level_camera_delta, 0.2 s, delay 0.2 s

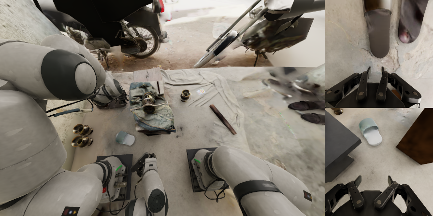R -90 778 -73, -26 91 31, 72 -4 69, 89. L -308 780 411, 12 99 -1, -2 1 100, 40. Camera 864, 4 91 41, 100 -5 0

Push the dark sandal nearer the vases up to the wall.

R500500500500500500501 L501511513501499502501
